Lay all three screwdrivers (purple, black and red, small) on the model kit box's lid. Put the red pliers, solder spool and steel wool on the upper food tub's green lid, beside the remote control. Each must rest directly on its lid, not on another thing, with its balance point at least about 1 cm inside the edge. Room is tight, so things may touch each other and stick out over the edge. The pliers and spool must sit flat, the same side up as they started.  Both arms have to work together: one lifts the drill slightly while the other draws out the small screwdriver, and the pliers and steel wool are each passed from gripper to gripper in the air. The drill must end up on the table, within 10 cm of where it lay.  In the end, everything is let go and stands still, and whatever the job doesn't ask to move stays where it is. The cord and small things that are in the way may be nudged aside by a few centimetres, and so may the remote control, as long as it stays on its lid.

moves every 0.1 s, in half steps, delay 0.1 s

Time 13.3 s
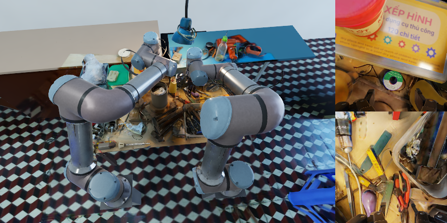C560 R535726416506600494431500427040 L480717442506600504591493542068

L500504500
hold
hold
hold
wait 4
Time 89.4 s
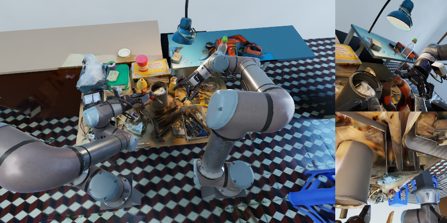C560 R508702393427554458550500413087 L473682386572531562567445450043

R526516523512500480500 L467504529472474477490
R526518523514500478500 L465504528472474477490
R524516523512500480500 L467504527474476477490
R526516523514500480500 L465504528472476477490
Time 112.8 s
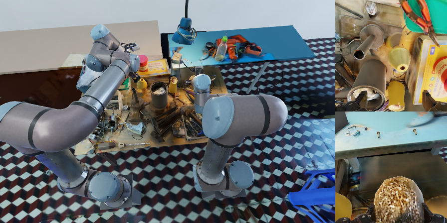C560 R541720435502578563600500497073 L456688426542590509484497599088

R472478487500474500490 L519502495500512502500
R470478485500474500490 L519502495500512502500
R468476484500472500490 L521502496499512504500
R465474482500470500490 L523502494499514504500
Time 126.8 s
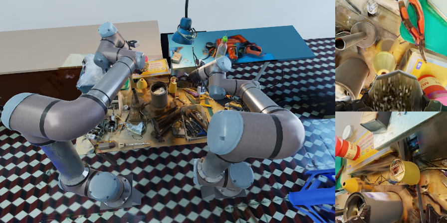C560 R516705419441577524579561497087 L452693438530594516454500589076

R516520511474538508500 L467508525500476500490
R518522513474540510500 L465508524500474500490
R516518511476534508500 L468508521500478500490
R516520513474536510500 L465506524500476500490
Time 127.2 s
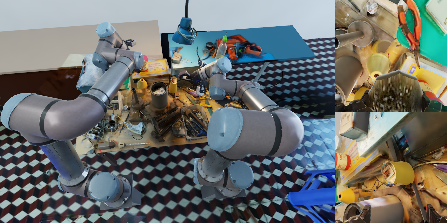C560 R518708420442578525575563478087 L448693441528594519445500583076

R518520513474538510500 L465508524500474500490
R514518511476534508500 L470508523498478500490
R516518513476536508500 L467508525500476500490
R518520511474538510500 L465508526500474500490
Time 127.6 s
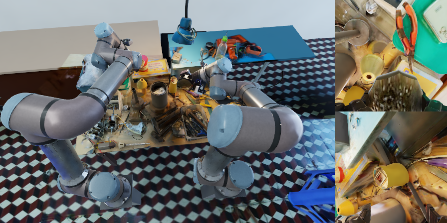C560 R520710421443578526568562461087 L445694444526594522437500577076

R516518511476534508500 L470508523500478500490
R516520511474536510500 L467508525500476500490
R518520513472540509500 L465508526500474500490
R516518511476534508500 L470508523500478500490
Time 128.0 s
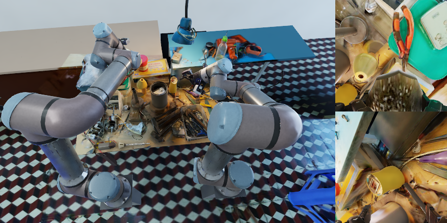C560 R522712422444579526559560445087 L441694446524594524429500571076

R516518513476536508500 L467510525500476500490
R518518515474538508500 L465512526500474500490
R516514515478534508500 L470510523498478500490
R518516515476536508500 L467512525498476500490
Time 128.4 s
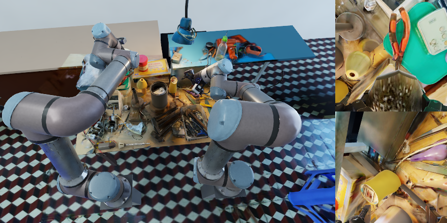C560 R524715424445580526547555431087 L437695449521594527423500563076

R518518515474540510500 L467512527498474500490
R516516513476534508500 L472512523500478500490
R518516513474538508500 L469514525500476500490
R518518515474538510500 L469516527500474500490
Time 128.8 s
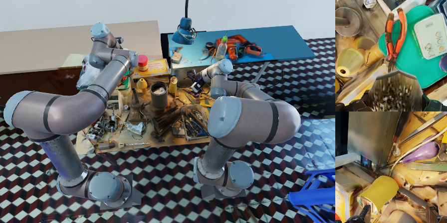C560 R526717425446580526534549419087 L433696452519594528417500555076

R516516513476534508500 L472514523500478500490
R516518513476536510500 L471518525500476500490
R518518515474538510500 L469520527500474500490
R516516513476534508500 L473518524500478500490
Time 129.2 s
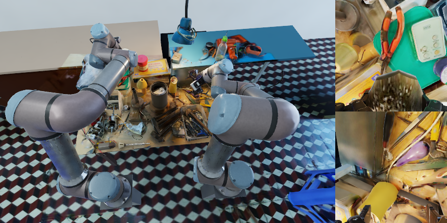C560 R528719426447581525519541411087 L430698454516594530412500547076

R518516515476536508500 L473522526500476500490
R518518515474538510500 L473526526500476500490
R516516513476534508500 L478524522500480500490
R518518513474538508500 L478528522500480500490
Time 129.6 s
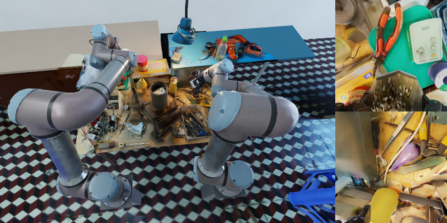C560 R529721428448582525504531405087 L427700457513594532407500538076

R518518513472540509500 L478532521500482500490
R516516513476534508500 L481530517500484500490
R516516513476536508500 L483534515498486502490
R516516513476534508500 L485536514498488502490
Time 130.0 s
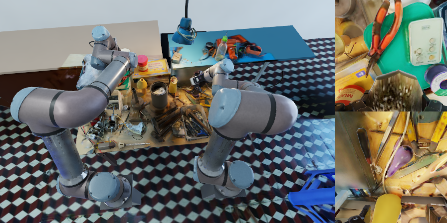C560 R531724429449582524488521403087 L425703459511594533405500531076

R516516513476534508500 L488538510498490502490
R516516513478532508500 L490538508500494500490
R514514511478532508500 L493536507
R514514511481530507500 L493536503
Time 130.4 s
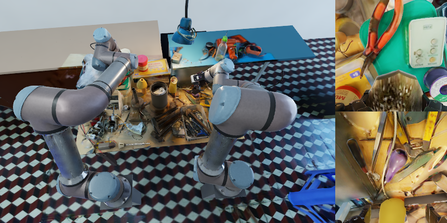C560 R533726430449583523474511404087 L423706461509594533404500527076

R512512510481528507500 L496534501
R511510508485520503500 L496528501
R509508508487518504500 L498526502
R509508508489516504500 L498524500
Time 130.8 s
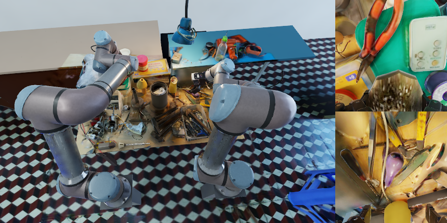C560 R534727431450583523464503407087 L423709461509594534404500526076

R509508508489516504500 L498524500
R509508508489516504500 L498524500
R507506507489516504500 L498522500
R507506507489514504500 L498522500
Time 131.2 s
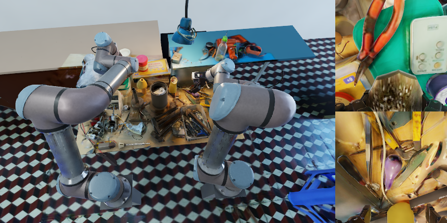C560 R535728431450584522457498410087 L423712461509594534404500526076

R505504507491514503500 L500520500
R505504507493512503500 L500518500
R505504507493510503500 L500516500
R505504507494510501500 L500516500
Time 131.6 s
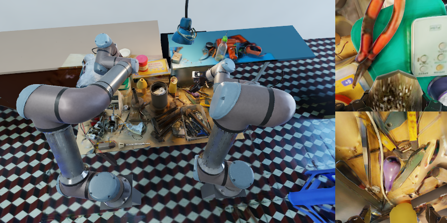C560 R536729432450584521452494412087 L423714461509594534403500526076

R505502505494508501500 L500514500
R505502505494508501500 L498514500
R505504505496508501500 L498514500
R505504505496508501500 L498514500
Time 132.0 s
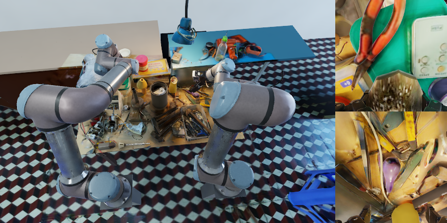C560 R536729432450584521449491414087 L423715461509594534403500526076

R505504505495508503500 L500516500
R505504505495508503500 L500516500
R505504505493508503500 L500516500
R503502505493508503500 L500516500
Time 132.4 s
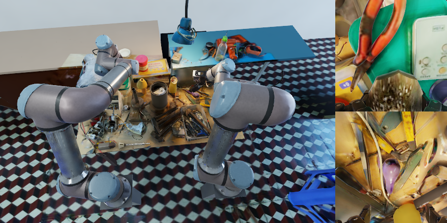C560 R537730432450584521446489416087 L423716461509594534403500526076

R503502505494508501500 L500514500
R503500505496506501500 L498512500
R501500504 L498510500
L498508500
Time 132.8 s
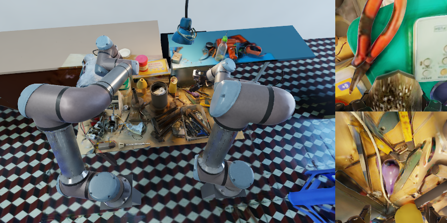C560 R537730433450584520444487418087 L423716461509594534403500526076

L500508500
L500508500
L500506500
L500506500
L500504500
L500504500
L498504500
L498504500
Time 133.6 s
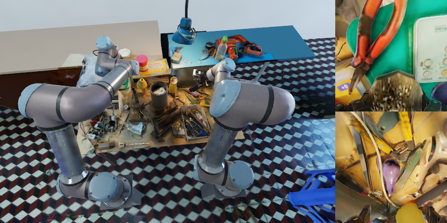C560 R537730433450584521443486419087 L423717461509594533403500526076

L498504500
L500504500
L500504500
L500504500
R500500500500500500460 L500504500498498500514
R500500500500500500460 L500504500498498500512
R500500500500500500460 L500504500498498500512
L498504500498500500512
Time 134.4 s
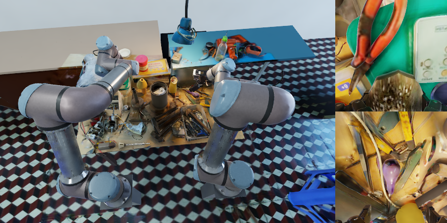C560 R537730433450584521443486419079 L423717461509594533403500526076

R500500500500500500460 L498504500500500502512
R500500500500500500471
R500500500500500500482
R500500500500500500482
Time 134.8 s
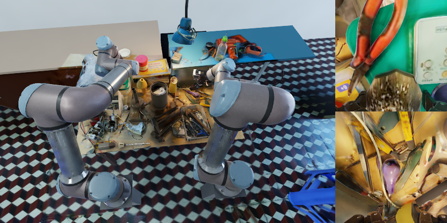C560 R537730433450584521443486419040 L423717461508594533403500526087

R500500500500500500495
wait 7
R496504501 L500488500
R491508503 L500476498
R489512504 L500464498
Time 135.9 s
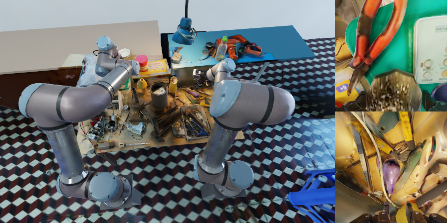C560 R537730433450584520443486419029 L423718461508594533403499526087

R485516505 L500452500
R485516505 L500448500
R483516505500502500500 L500446500
R483516505 L500446500
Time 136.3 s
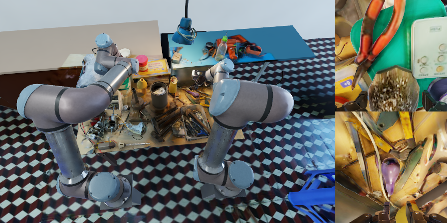C560 R536732434450584520443486419029 L423713461508594533403499526087

R483516505 L497448493498500500500
R483518505 L496448489
R483518505 L495450483496498499500
R485516503 L493456484
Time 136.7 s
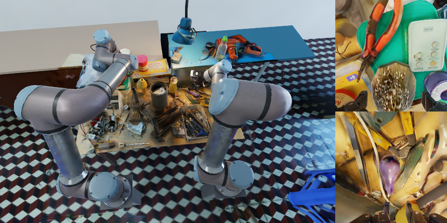C560 R534734434450584521443486419029 L423708460508594532403499526087

R487518504 L492460478496498501500
R489518502500502500500 L490462474494496501500
R489520502 L487464469494496501500
R492522501 L486464465494496501500
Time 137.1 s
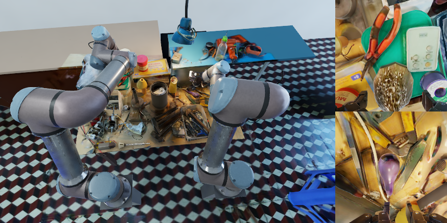C560 R532736435450584521443486419029 L422704458508595530403500525087

R492520501 L487470469494496501500
R494522499 L487470469494496501500
R496522499 L487472467494496501500
R496524497 L486470465494496501500
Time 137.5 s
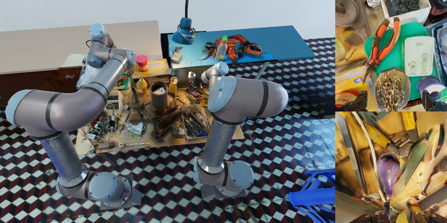C560 R531738435450584521442486420029 L421700454507596527403500524087

R498524498 L484470463493496503500
R498526498 L485470461491496503500
R498520498 L487476467494498501500
R502516502 L487476467494498501500
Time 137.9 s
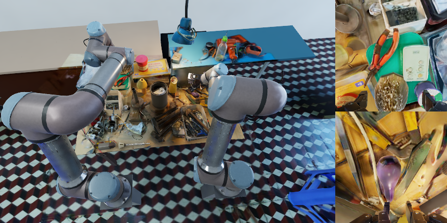C560 R531741435450584521442486420029 L419697450506597525403500523087

R503514505 L487474467494498501500
R507512507 L488474465494498501500
R508510510 L488474465494496501500
R508508512 L487474467494496501500
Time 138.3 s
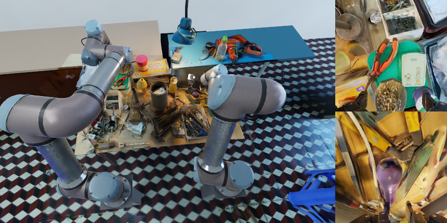C560 R531743435450584521442486420029 L418694445505598521402501522087

R508506512 L487476469494496501500
R506508509 L489476472493496503500
R505508507 L488478474496498501500
R503510505 L490480476496498501500
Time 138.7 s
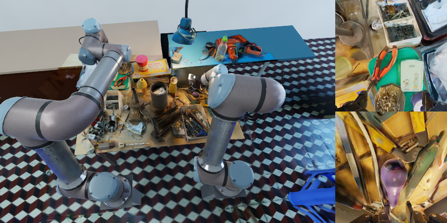C560 R532744436450584521442486420029 L416692441505598519402501520087

R501510504 L492480478
R502510502 L491482480496498501500
R500510502 L493484483
R500510502 L493486484
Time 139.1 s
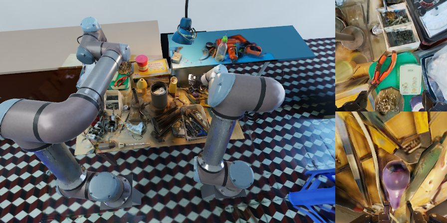C560 R532745437450584521442486420029 L416690439504599517402501520087

R500508500 L492486486
R500508500 L494486487498498502500
R500508500 L494488489
R500508500 L494490489
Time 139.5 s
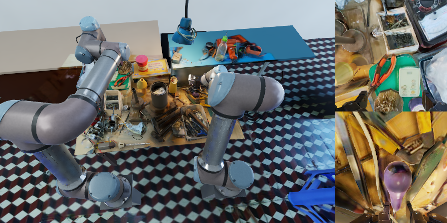C560 R532746437450584521442486420029 L415689437504599515402500520087

R500508500 L495490491
R500506498 L495490491
R500506498 L495490493
R500506498 L495492493498498500500
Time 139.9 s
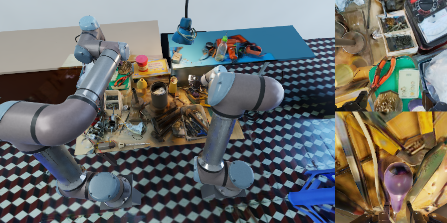C560 R532747437450584521442486420029 L415688436503599515402500519087

R500506498 L495492491
R500506500 L495492491
R500506500 L497490493
R500506500 L497490493
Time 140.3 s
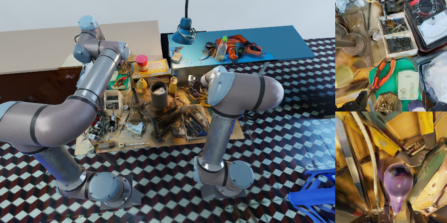C560 R532747437450584521442486420029 L414688435503599514402500519087

R500504500 L497490493
R500504500 L497492493
R500504500 L497492493498498502500
R500504498 L497494493
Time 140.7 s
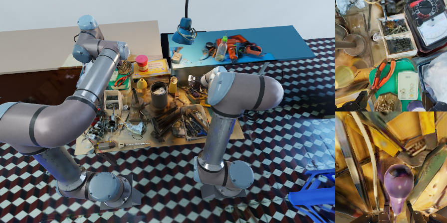C560 R532748437450584521442486420029 L414687434503599514402501519087

L497496495
L498494500
L500496500
hold
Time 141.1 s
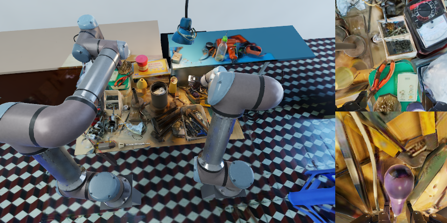C560 R532748437450584521442486420029 L414687433503599513402500518087

hold
hold
R500500500500500500471
R500500500500500500471
R500500500500500500471
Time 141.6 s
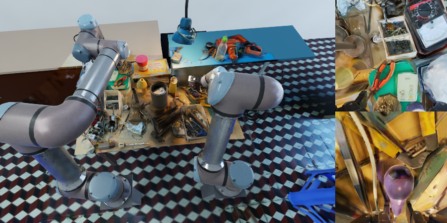C560 R532748437450584521442486420028 L414687433502599513402500518087

hold
R500498498500500498480
R500498498500500498480
R500498498500500498480
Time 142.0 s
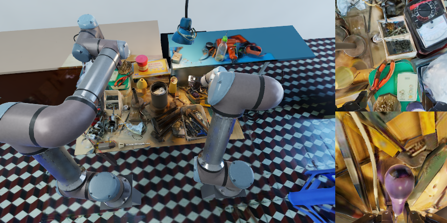C560 R532748437450584521442486420020 L414686434502599513402500518087

hold
hold
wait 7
R511492494491500492490
R523486486485500481490
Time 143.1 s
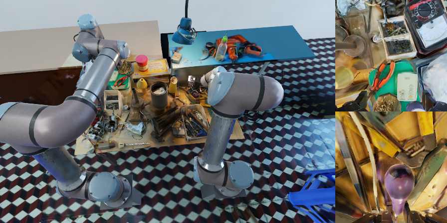C560 R532748436451584521442486420020 L414686434502599513402500518087

R532482481485500481490
R536480478487500481490
R539482474490500486490
R539482474492500490490
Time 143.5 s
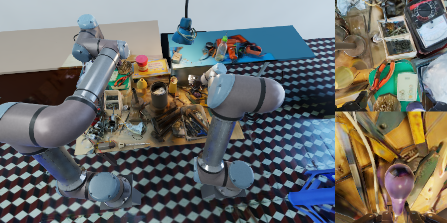C560 R535746435456588517441486421020 L414686434502599513402500518087

R541482475494500491490
R541484473495500493490
R542486471495500493490
R540486470495500493490
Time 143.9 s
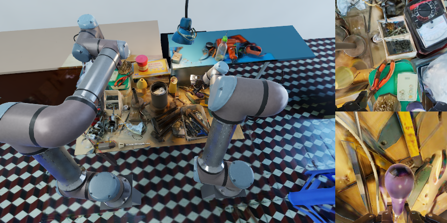C560 R540744431460591514440486421020 L414686434502599513402500518087

R525448464502506488490
R508410455507512485490
R480372454515518482490
R453346453520522479490
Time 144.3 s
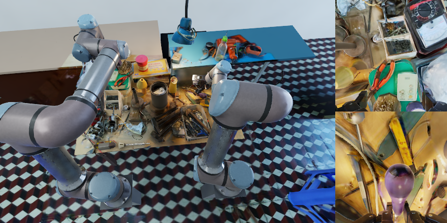C560 R543738427465592515438489422020 L414686434502599513402500518087

R424340458524524480490
R434376470519518483490
R419378474521518483490
R405382477521520483490
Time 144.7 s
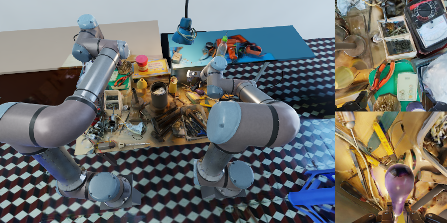C560 R536721422474593525431500428020 L414686434502599513402500518087

R386374478524522482490
R405398485521518485490
R416416491519516487490
R427434499516514489490
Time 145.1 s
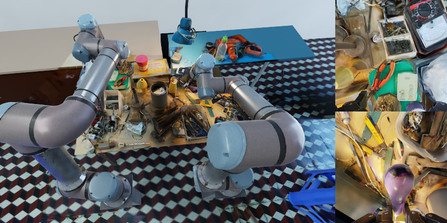C560 R525707420483592534426511434020 L414686434502599513402500518087

R438450507514512490490
R445462513512510492490
R450470518510510492490
R461480515507508493490
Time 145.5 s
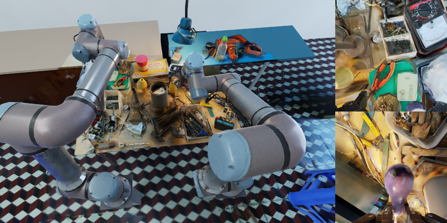C560 R517701420489591541423518439020 L414686434502599513402500518087

R462486520507508495490
R463490524509506495490
R463492528509506494490
R462494530509506494490
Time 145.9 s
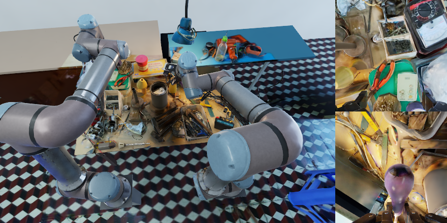C560 R512699422493590544422522442020 L414686434502599513402500518087

R464498532507508493490
R465502535507508493490
R467504537507508495490
R467506539507506495490
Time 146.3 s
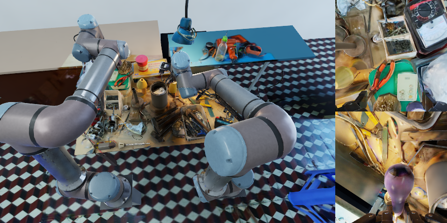C560 R508699425496588547421526445020 L414686434502599513402500518087

R469508539507506495490
R468508541507506495490
R471508538507506495490
R471508538507506495490
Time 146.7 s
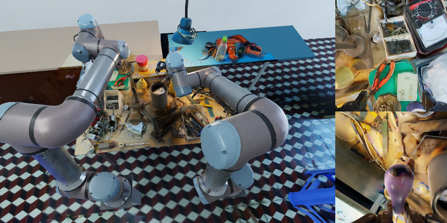C560 R504699429500587549420529448020 L414686434502599513402500518087

R471508538507506495490
R471510538507506495490
R471510540507506495490
R471512540507506495490
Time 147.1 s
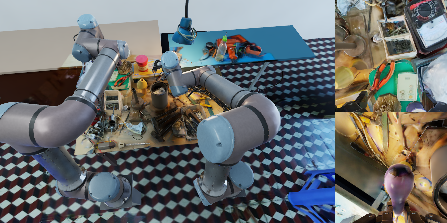C560 R501700434503586551419532450020 L414686434502599513402500518087

R470512541507506495490
R470512541507506493490
R468512541507506493490
R474508534507506495490
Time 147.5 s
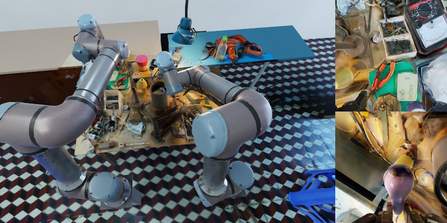C560 R498702438505584553419535453020 L414686434502599513402500518087

R476508534505506495490
R477508537505506497490
R477508541505504497490
R476508543505504497490
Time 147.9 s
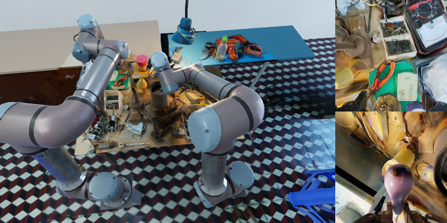C560 R494703442509583555418538456020 L414686434502599513402500518087

R476510544505504495490
R476508544505504495490
R479508541505504495490
R481506541505504497490
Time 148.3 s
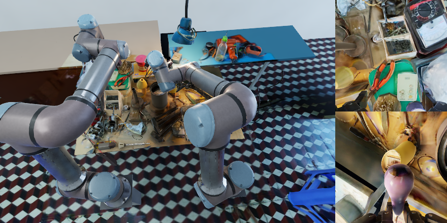C560 R492704447511582557418540458020 L414686434502599513402500518087

R484506544505504497490
R486506546
R487504549
R487504549502504498490
